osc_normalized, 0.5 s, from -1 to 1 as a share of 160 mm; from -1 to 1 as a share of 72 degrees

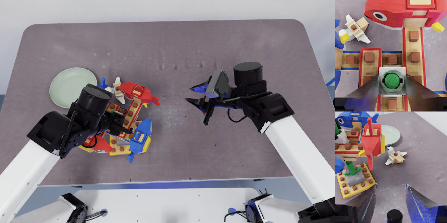R 322 -70 270, 35 79 -50, 92 -40 0, 35. L 267 157 229, 50 -22 -84, -39 -92 0, 31. Camera 2 5 866, 41 -1 -91, 0 -100 1

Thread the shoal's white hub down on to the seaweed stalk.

[0.000, 0.000, 0.000, 0.000, 0.000, 0.000, 0.24, -0.007, 0.000, -0.019, 0.009, 0.009, -0.001, 1.00]
